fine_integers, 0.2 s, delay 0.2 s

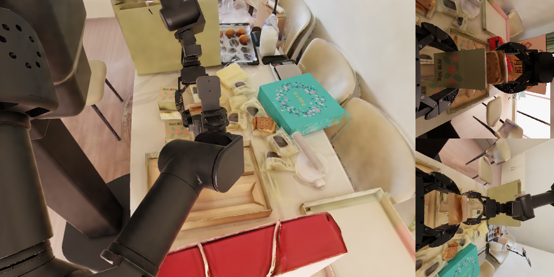R 303 -8 281, -3 84 -53, 100 3 -1, 70. L 299 55 200, 2 -78 -62, -100 -3 1, 86. Camera 243 -513 838, 9 59 -80, 99 -15 0
30304,-769,28097,-15872,-16250,-8686,7006,29949,5530,19995,17152,-16537,8201,8601

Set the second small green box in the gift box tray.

30192,-262,26987,-15888,-16233,-8634,6266,29941,5526,19983,17154,-16537,8193,8100
